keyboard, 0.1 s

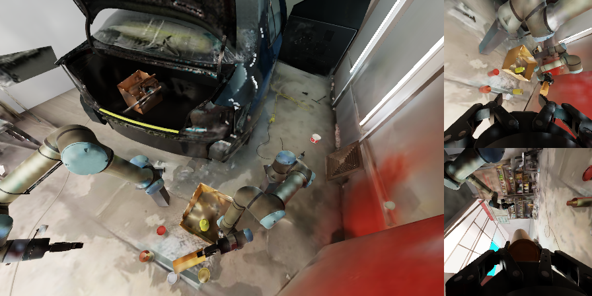R -83 1015 81, -93 -11 -35, -9 99 -9, 61. L -620 882 111, 72 67 18, 69 -72 -11, 87. Camera 1508, 3 77 63, 100 -4 0

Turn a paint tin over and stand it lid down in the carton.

R> x40 L> d29 f8 s12 k1 q2 l4
